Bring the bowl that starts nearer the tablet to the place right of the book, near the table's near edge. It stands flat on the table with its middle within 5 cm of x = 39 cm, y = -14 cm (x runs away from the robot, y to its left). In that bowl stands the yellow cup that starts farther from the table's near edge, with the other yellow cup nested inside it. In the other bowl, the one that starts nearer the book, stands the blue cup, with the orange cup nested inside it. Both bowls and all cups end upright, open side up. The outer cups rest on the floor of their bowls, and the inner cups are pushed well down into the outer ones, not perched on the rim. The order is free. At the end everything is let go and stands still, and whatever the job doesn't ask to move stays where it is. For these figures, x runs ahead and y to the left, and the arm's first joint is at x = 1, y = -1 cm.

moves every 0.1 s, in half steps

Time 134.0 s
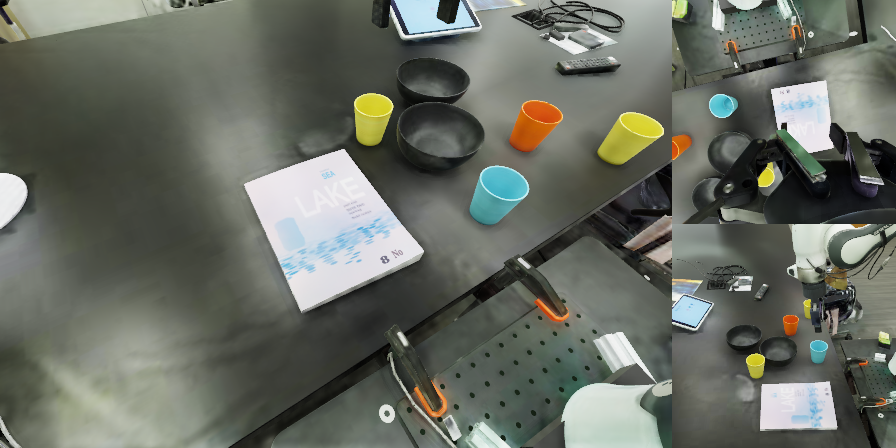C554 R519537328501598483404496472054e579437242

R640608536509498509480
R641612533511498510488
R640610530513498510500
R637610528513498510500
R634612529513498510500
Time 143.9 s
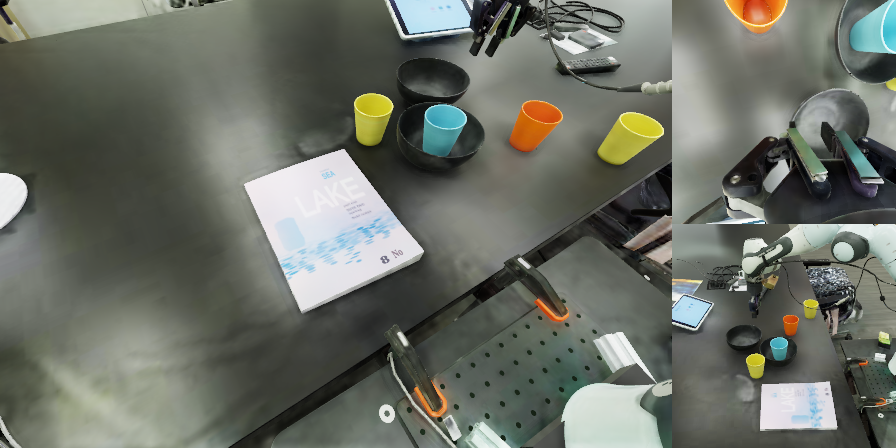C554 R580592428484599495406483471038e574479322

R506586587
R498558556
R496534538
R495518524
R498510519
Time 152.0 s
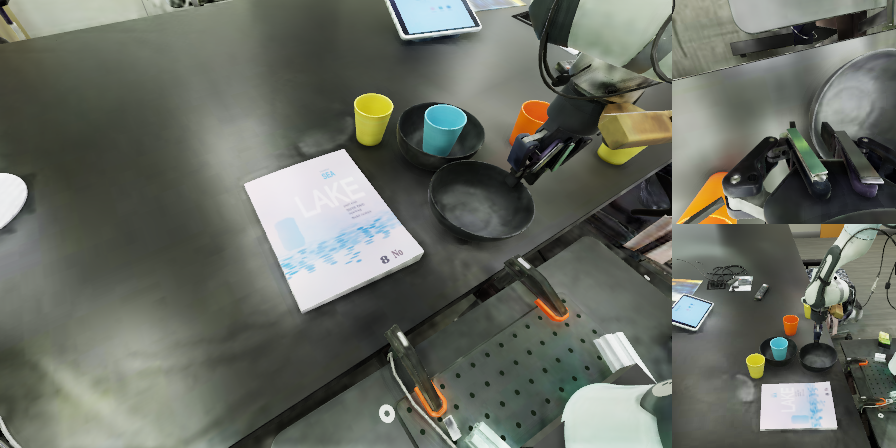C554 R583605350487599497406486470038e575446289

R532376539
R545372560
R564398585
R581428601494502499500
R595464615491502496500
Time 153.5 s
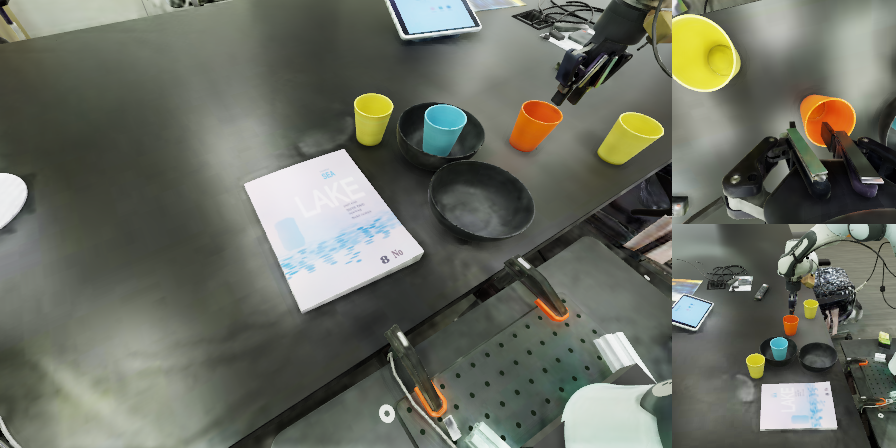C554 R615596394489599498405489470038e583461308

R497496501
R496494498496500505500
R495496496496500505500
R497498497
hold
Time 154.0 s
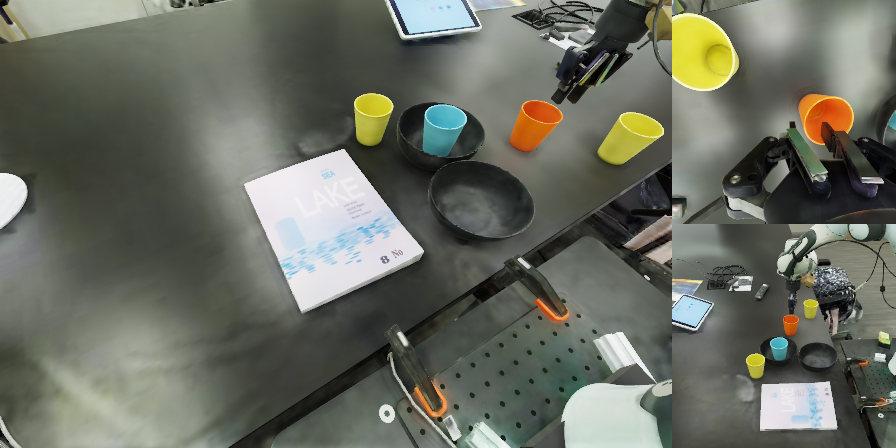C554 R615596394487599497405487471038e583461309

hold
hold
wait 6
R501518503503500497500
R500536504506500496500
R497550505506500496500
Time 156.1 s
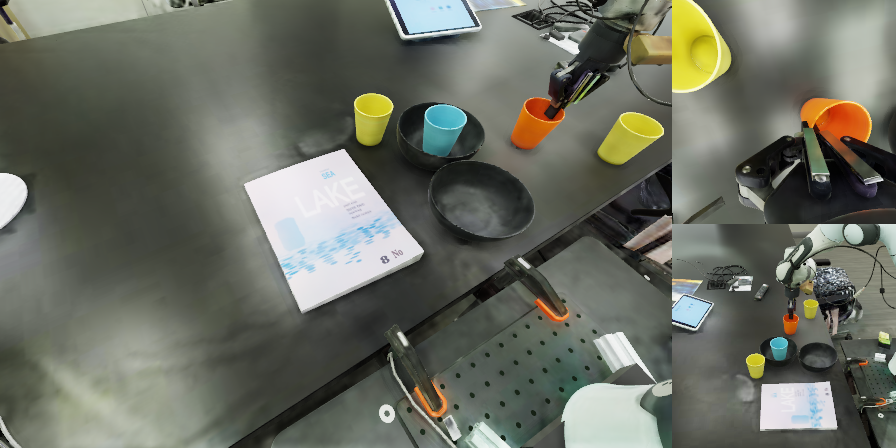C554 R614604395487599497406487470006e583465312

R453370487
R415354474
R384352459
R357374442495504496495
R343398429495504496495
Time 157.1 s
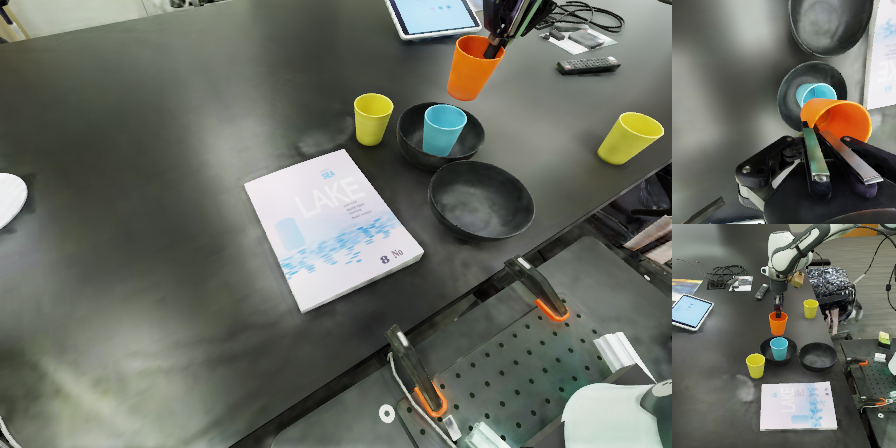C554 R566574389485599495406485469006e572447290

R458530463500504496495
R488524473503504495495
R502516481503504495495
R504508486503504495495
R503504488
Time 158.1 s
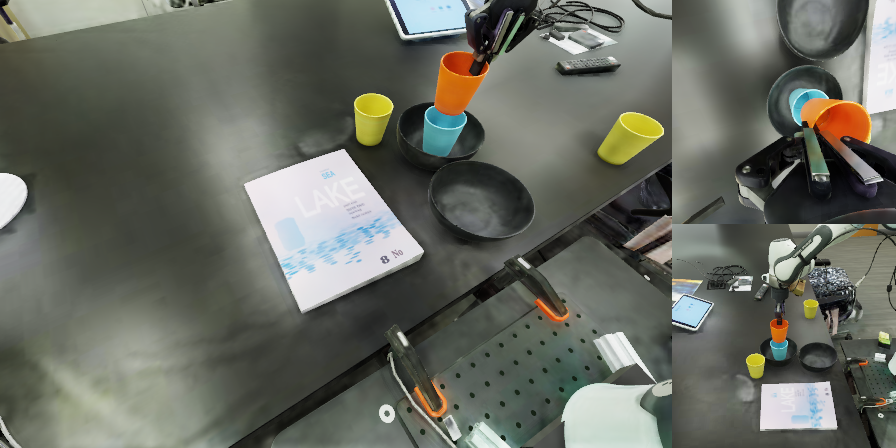C554 R562578386488599496405487471006e570447290

R503492495
R503492497
R503496499
hold
hold
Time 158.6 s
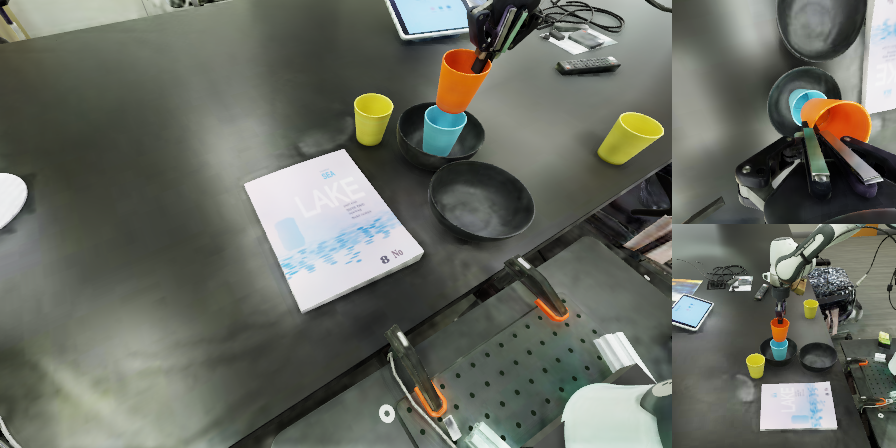C554 R562577385488599496405487471006e571446289

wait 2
R500524509
R501546516
R501576518
R499600517
R495604515
R491598514
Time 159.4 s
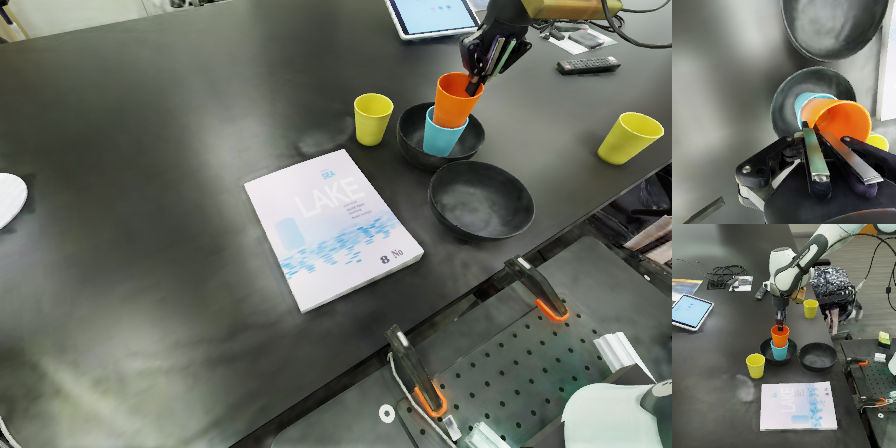C554 R563589385490599496405489471006e569450294

R491576514499498506495
R492554516501498507495
R493532519501498507495
R494524517501498507495
R493524515499498506495
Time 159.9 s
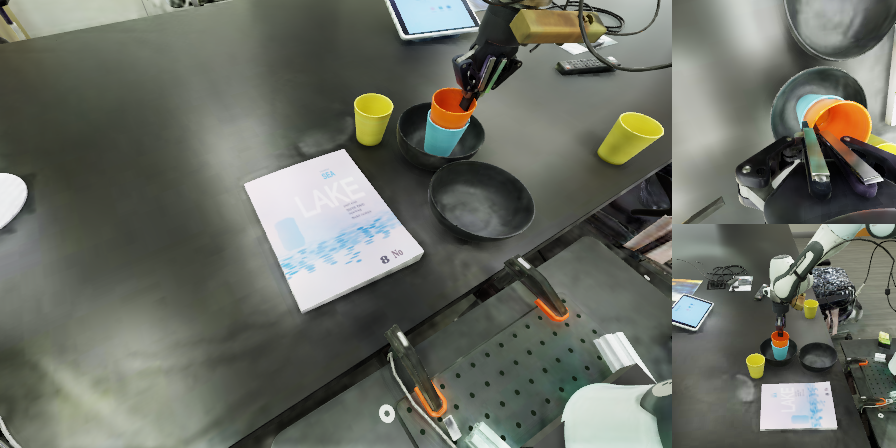C554 R563594385490599496405489471006e567453298

R493526515
R493524515499498506533
R493522515499498506533
R498496514500500504531
R502464514501500503522
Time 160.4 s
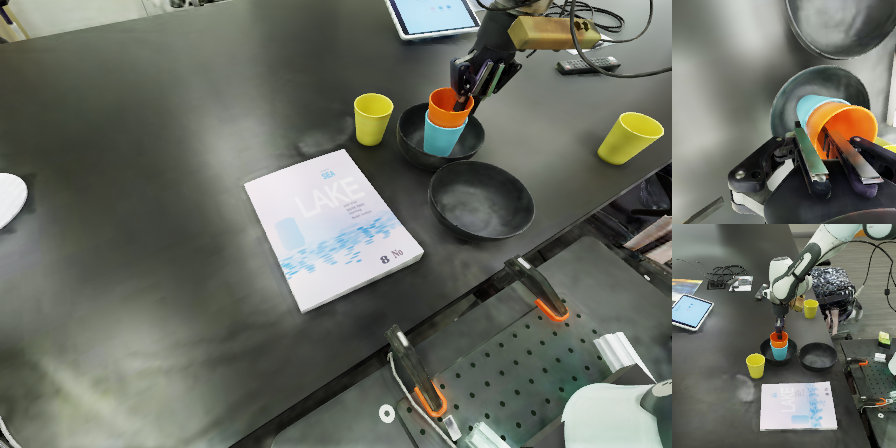C554 R563597386489599495405488471029e568454300

R504418515501500503513
R507386510501500503505
R485380500
R463388494497500497500
R416426490499502488500
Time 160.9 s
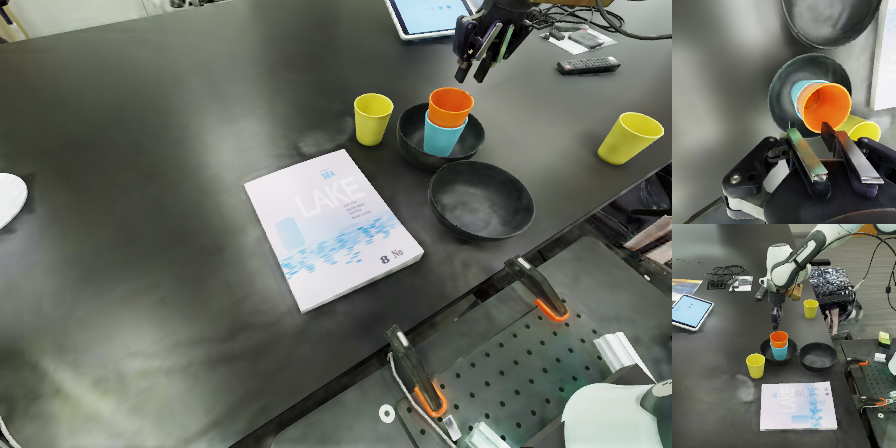C554 R560582390488599498405488470038e568450294

R374462490499502482500
R345502492502502477500
R334528496505502471500
R342550508508502468500
R353564518508504468500
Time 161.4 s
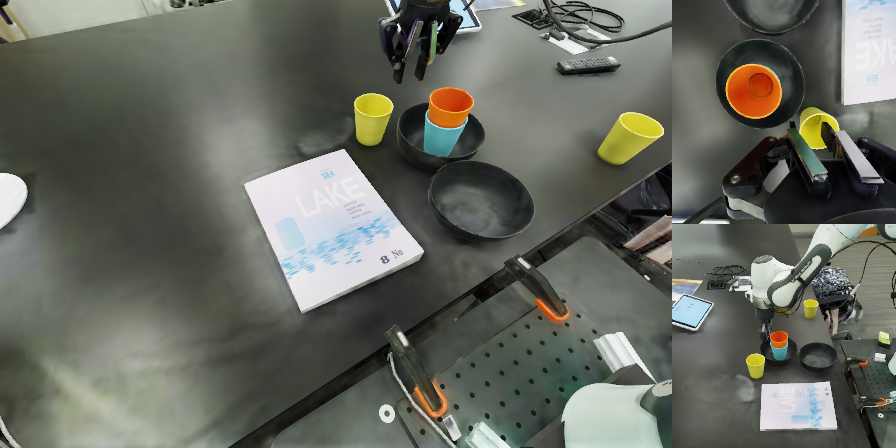C554 R530583387501600500405501469038e558451293

R376566524507504475500
R397564532507504479500
R434554533507504485500
R458542533505504489500
R482522529506504492500
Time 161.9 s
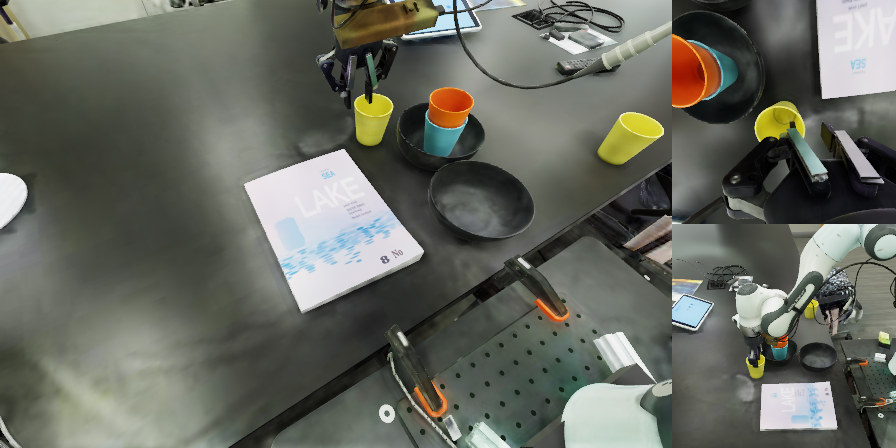C554 R512596388510599502405510469038e545460299

R497504525505502494500
R502494519504502495500
R504488515504502495500
R505486513504502495500
R505488513504502495500
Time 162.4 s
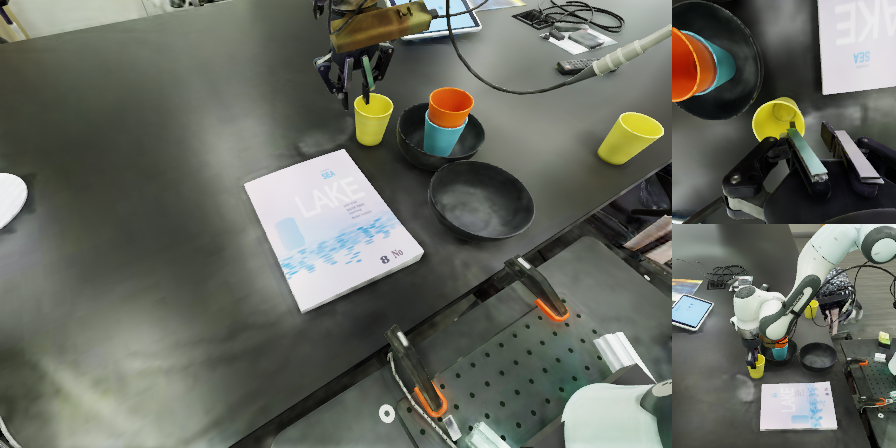C554 R512597390511599503405512470038e544462300

R505490509
R503494503
R503496499
R502498496
R500498496
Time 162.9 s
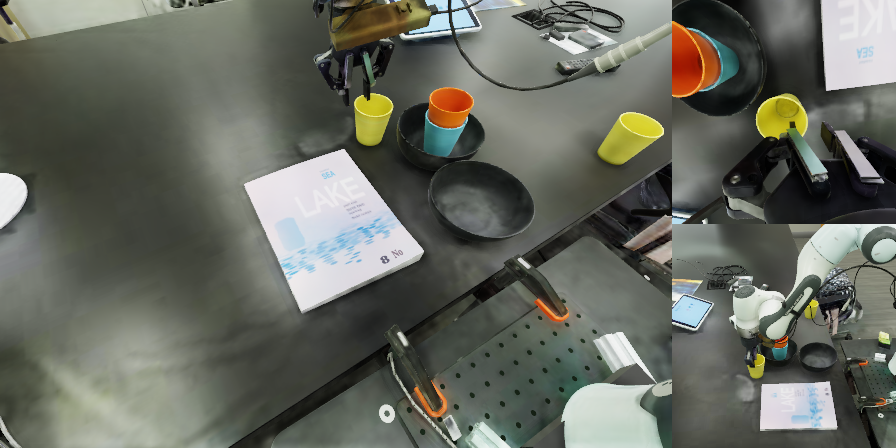C554 R512596391512599505405513470038e544462300

R502498496
R502498496
R502498496
R502498496
R502498496
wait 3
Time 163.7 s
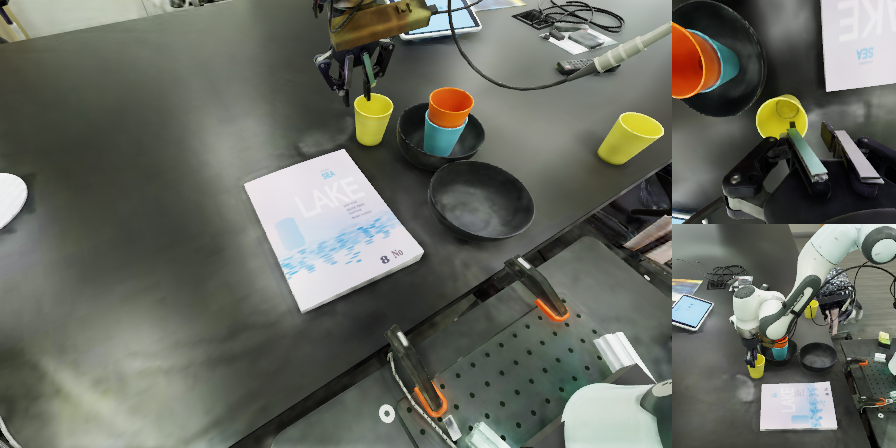C554 R512596391513599504405513470038e544462300

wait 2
R500516504502500501500
R500536509505500503500
R502550510
R503564512
R504562511505500504462
R501552512505500504462
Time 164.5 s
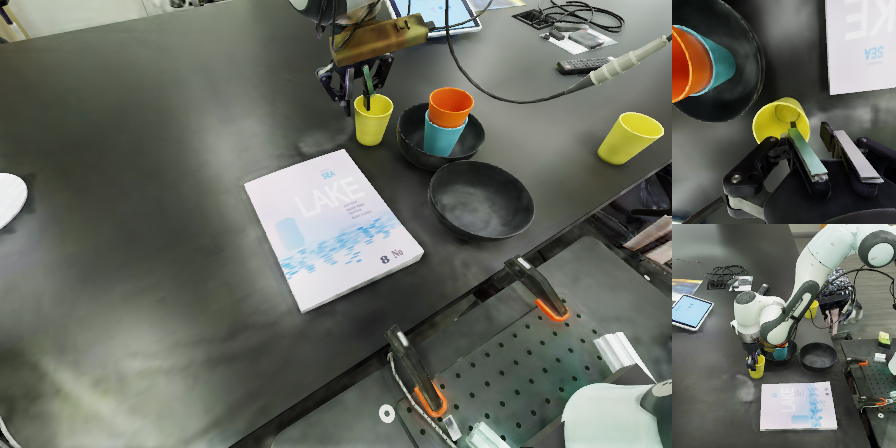C554 R513602391513599504406514470032e543465302

R501536512505502504464
R497524512505502504473
R494516513505502504482
R494514513505500504492
R494490513501500503495
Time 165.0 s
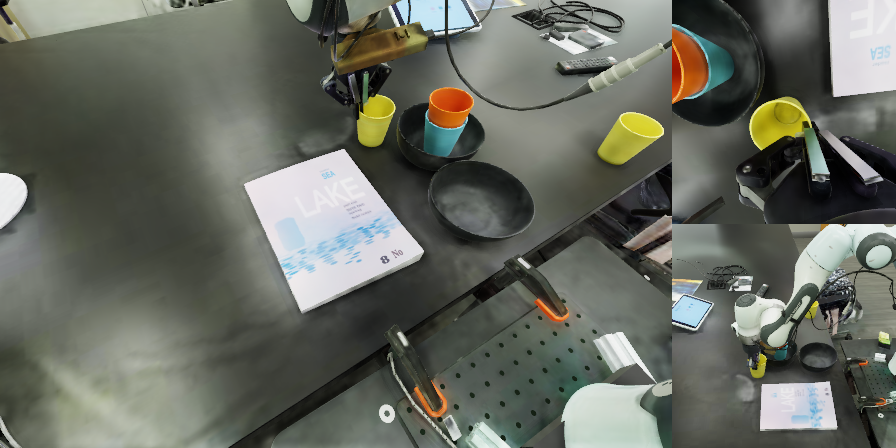C554 R514604391513599505406514470005e542465303

R494464513499500502500
R495418511
R498376504
R510340487
R522322473
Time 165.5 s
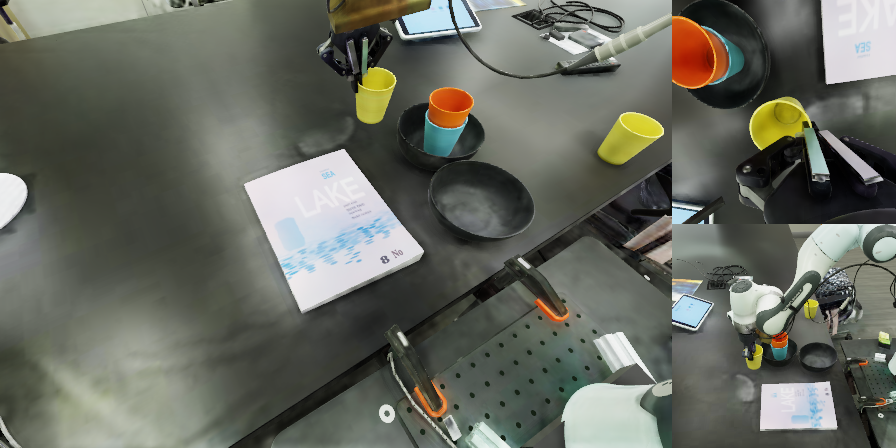C554 R512588393513599505405514471005e546460298

R547336436
R570360402
R592402364
R605434341
R611466327
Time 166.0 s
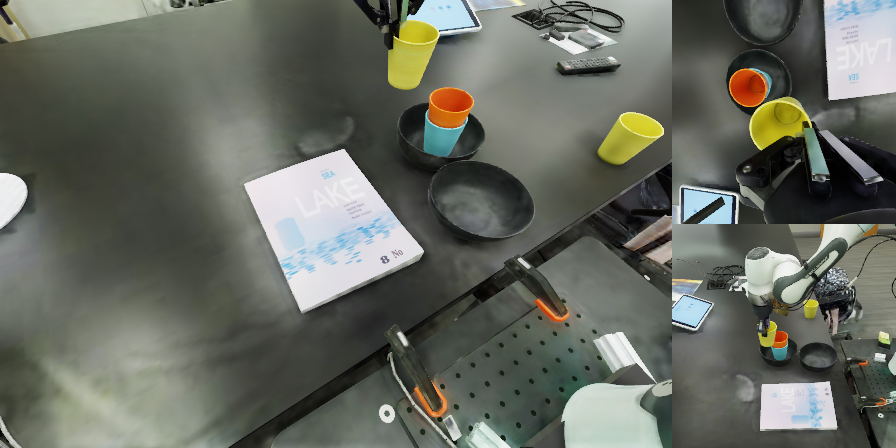C554 R525565380514599504405515471005e560445281

R612486321
R609510323
R604526328501498507496
R598548341503498508496
R591562352505498509496
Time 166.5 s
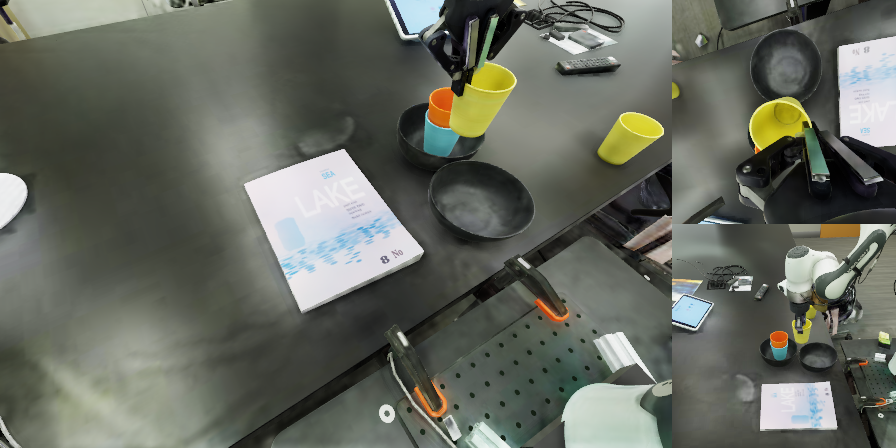C554 R546568352516599501406515471005e576437262

R571574381506498507496
R552580403506498507496
R527572437506498507496
R513562462504500506496
R504540482505500504496
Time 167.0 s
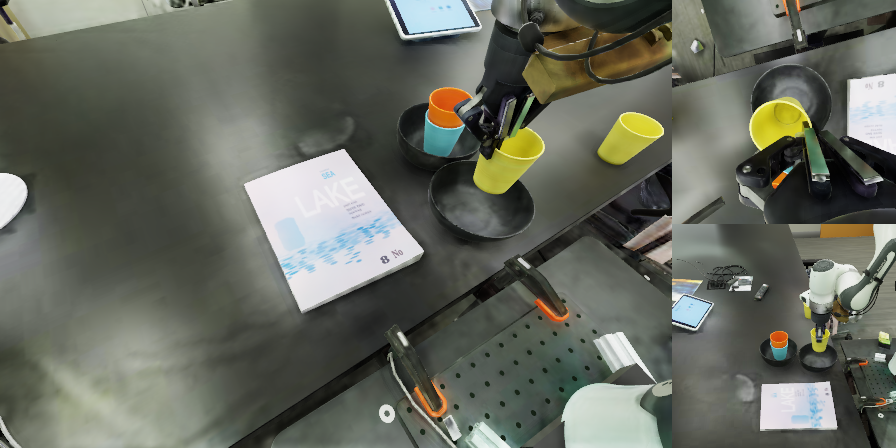C554 R555581337514599502405514471005e580437257

R501524494
R498514499
R498510499
R498508499
R498508499
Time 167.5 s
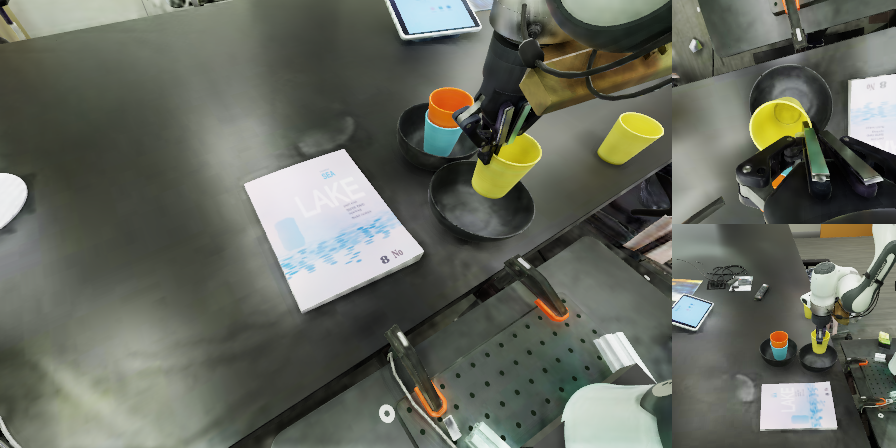C554 R555582337513599503405514471005e580437258

R501508498
R501506498
hold
hold
hold
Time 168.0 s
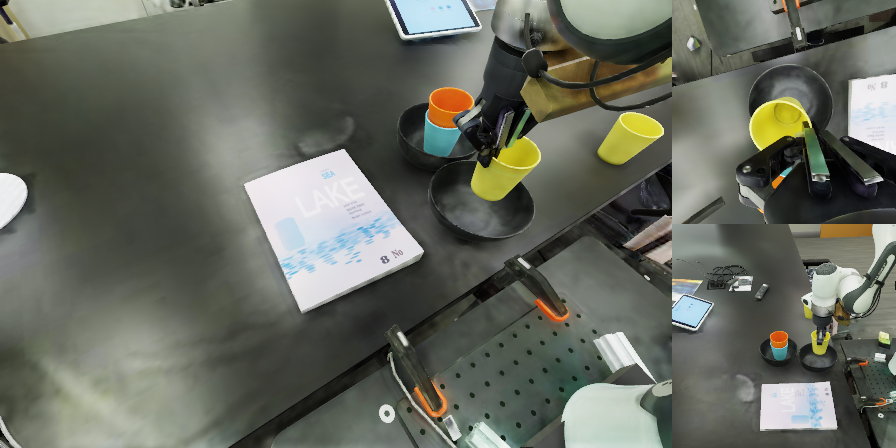C554 R555583337512599504405513471005e579437259

hold
R497522503
R495546506
R496574505
R498594504
R499594502
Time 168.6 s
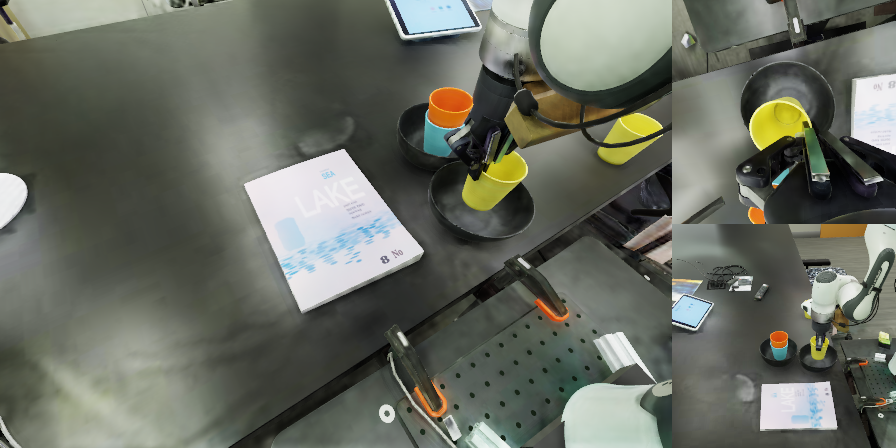C554 R554592337511599505405512471005e575438267

R500586504
R500564509
R500546515
R501526518
R501514518
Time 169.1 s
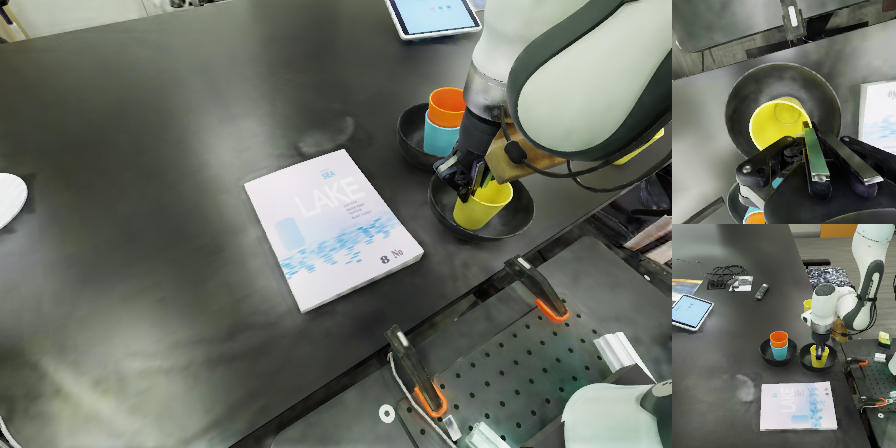C554 R554602336512599504405512471005e568442278

R503506512501500498534
R504504511499500497534
R500480509499500497532
R496452509501500498523
R498414510501500498515
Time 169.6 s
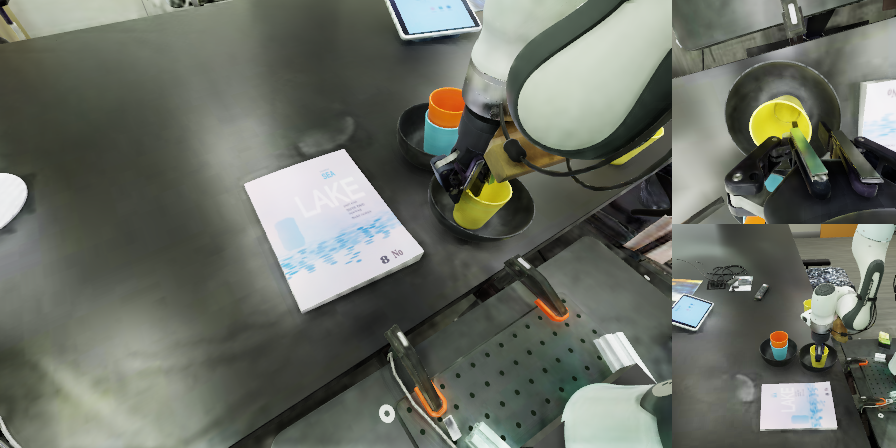C554 R553601337512599505405513470035e569441276

R501382507499500497506
R537372520497500501500
R574374530
R618400544495500506500
R650426552493500510500
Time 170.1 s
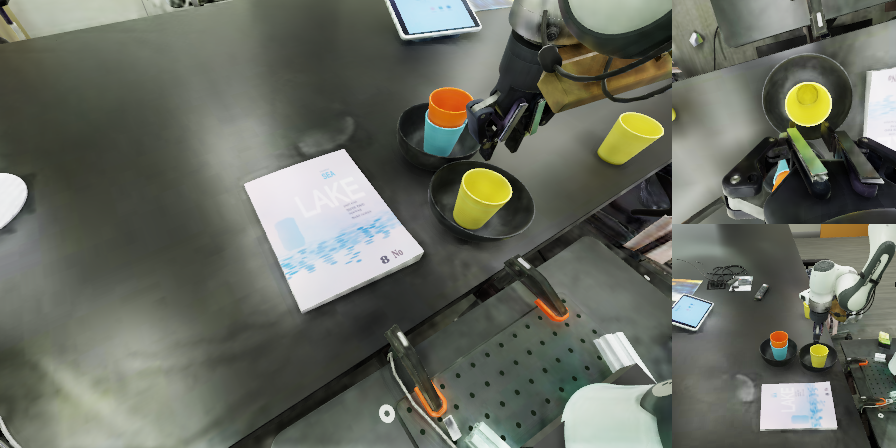C554 R564583344512599506405513472038e579437261

R665452559491498514500
R666470564490498513500
R663486567490496513500
R660498572490496513500
R661510577487496514500
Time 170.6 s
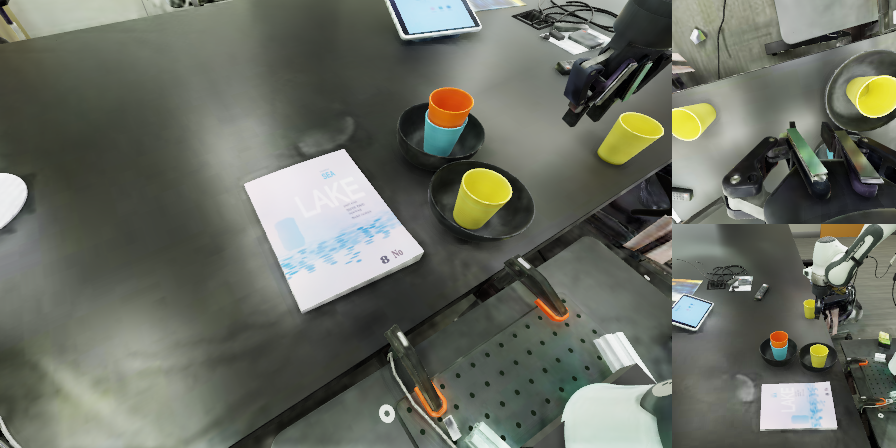C554 R597578355502600504404503473038e584438264

R663518582487494514500
R664524587488494512500
R665530592488492512500
R664536594488492512500
R661540595490492513500
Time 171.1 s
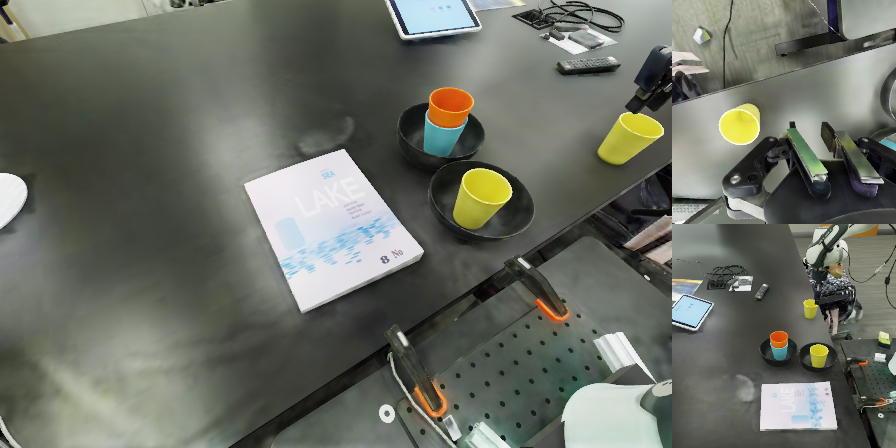C554 R630581367496600500404496473038e583445286

R653548598491494514500
R648554600492494516500
R626560594495494515500
R608560590496492514500
R571558575499492513500
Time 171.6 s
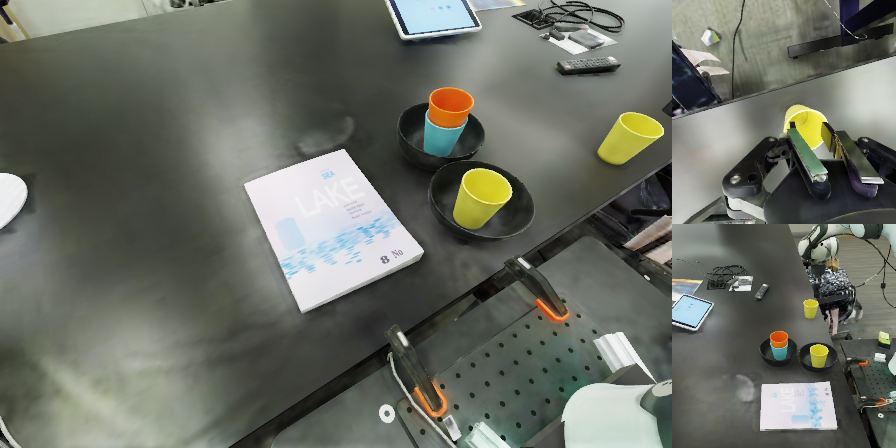C554 R658591378492600496404491474038e591462307

R540550565499492511500
R511530552502494510500
R496512542503494508500
R486496535505494509500
R484488530505496509500
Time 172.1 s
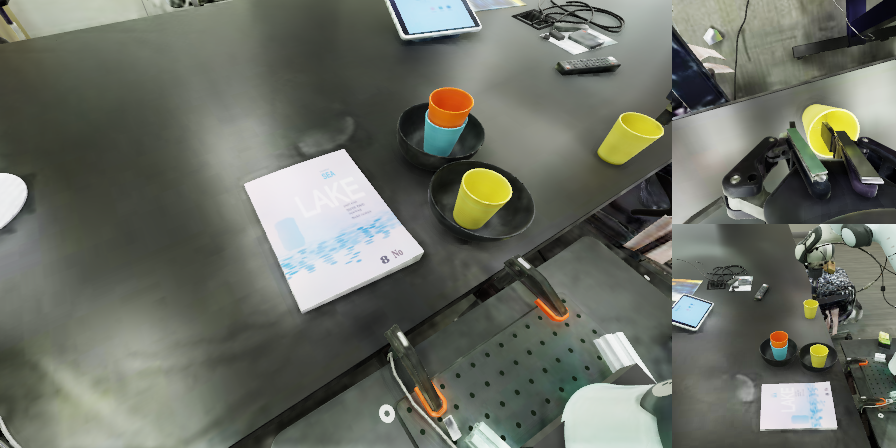C554 R663597382492599494404490472038e596470314

R484486526505496509500
R485486524504496511500
R489490519503496508500
R494494513502498505500
R499500506
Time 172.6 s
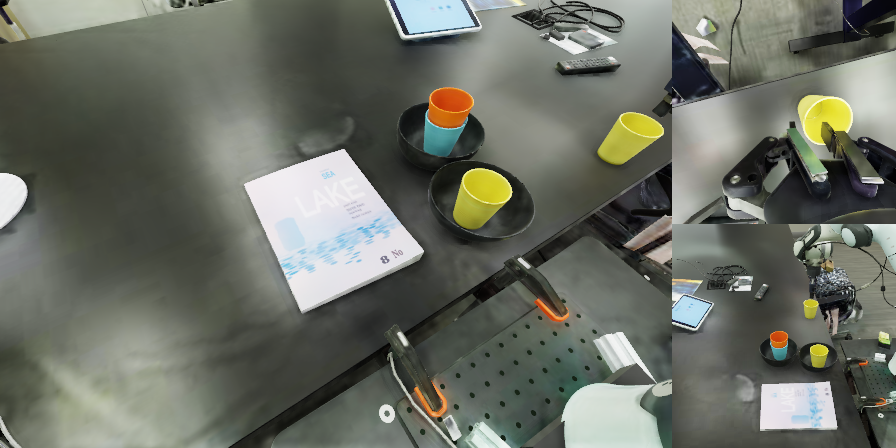C554 R661595385487599496405487471038e596471314

R502504501
R501504498
hold
hold
hold
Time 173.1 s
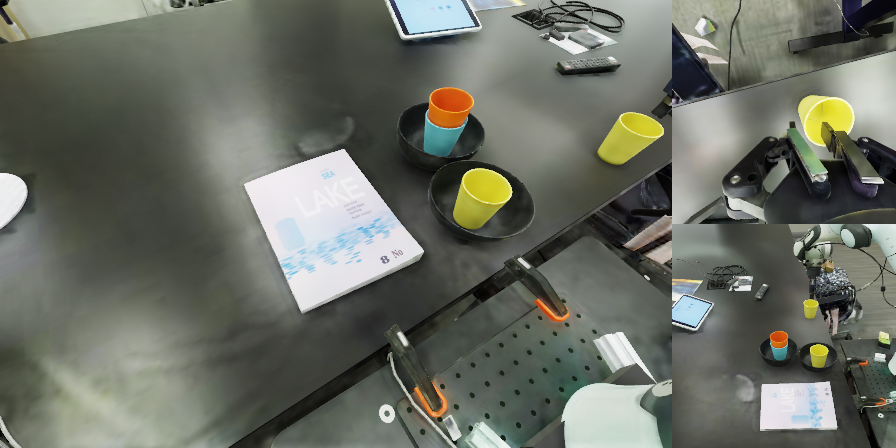C554 R661596385487599496405486471038e596472314

hold
R499516502503500497500
R498536504506500496500
R497550503506500496500
R498560499504500495500
R500552496503500495462
R500540496503500495462
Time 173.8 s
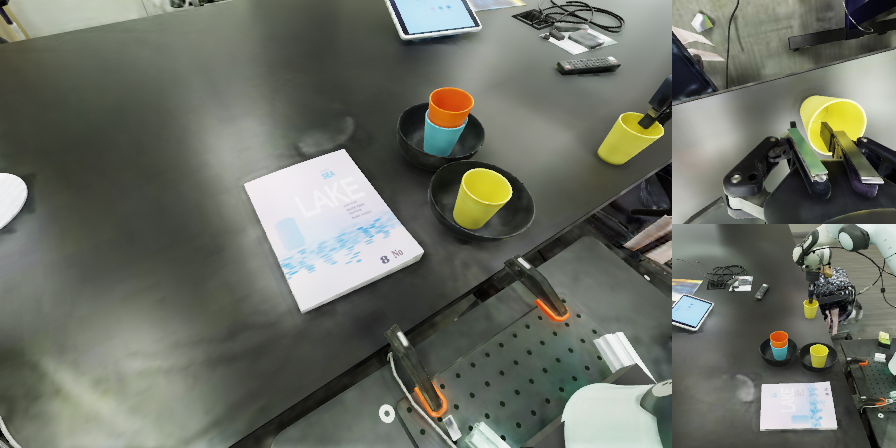C554 R660604386487599496405487471032e597474316

R502524496504500495464
R503510499504500495473
R503504499503500497482
R503502497503500497492
R502476496501500498495
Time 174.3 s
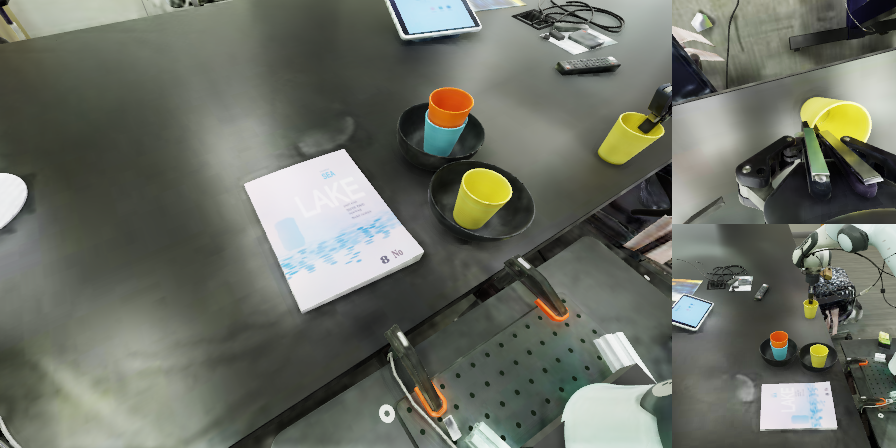C554 R660605386487599497405487470006e597475317

R502450496498500499495
R474408484498500499495
R451372468
R405360443
R366366418
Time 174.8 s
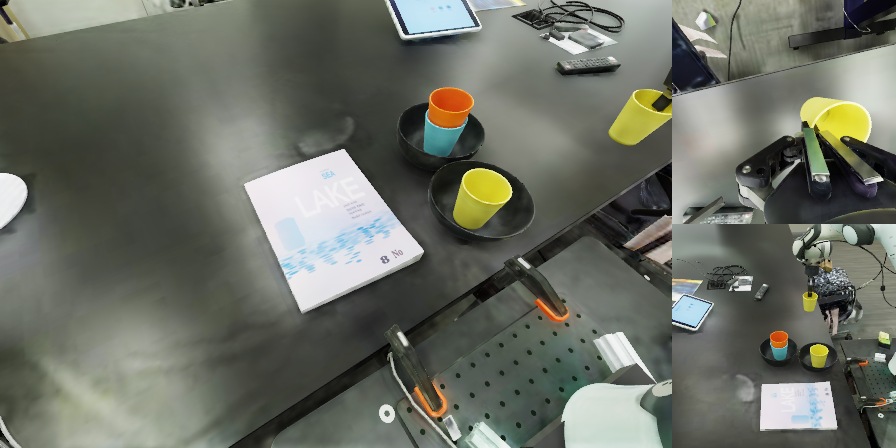C554 R655591386488599498406488469006e593466310

R334392396495504502495
R318416384
R317438377
R318452378
R320464379
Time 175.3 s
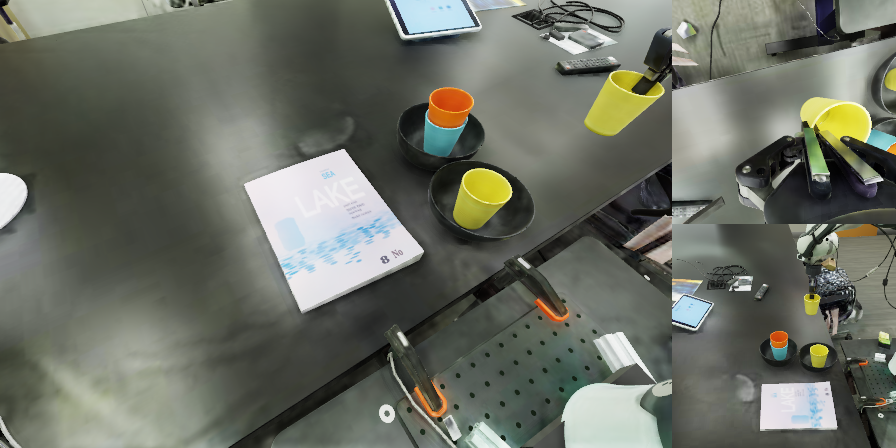C554 R625577372487599494406486470006e583447289

R319470381
R319478383
R320482385
R322488389
R325494392505500498495
